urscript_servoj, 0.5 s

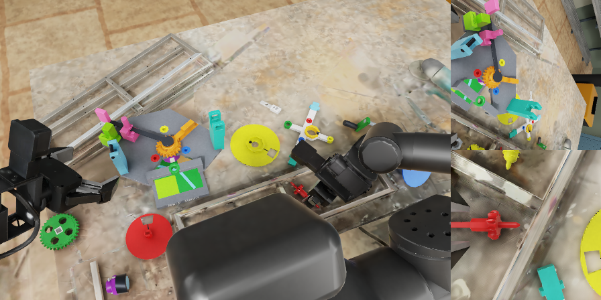R joints -56 -87 83 -131 -102 50 -33, 266 -308 24, 19 8 -98, 45 -89 1, 34. L joints 27 90 46 -141 99 45 -2, 376 160 327, 50 -65 -57, -80 -61 -1, 106. Camera 12 44 877, 48 -18 -86, -35 -94 0
servoj([-0.9815, -1.5128, 1.4429, -2.2852, -1.7750, 0.8800, -0.5785]) # right
rq_move(174) # right
servoj([0.4757, 1.5650, 0.8056, -2.4586, 1.7342, 0.7791, -0.0290]) # left
rq_move(1) # left

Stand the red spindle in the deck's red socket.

servoj([-0.9789, -1.5092, 1.4447, -2.2810, -1.7721, 0.8762, -0.5732]) # right
rq_move(255) # right
rq_move(0) # left
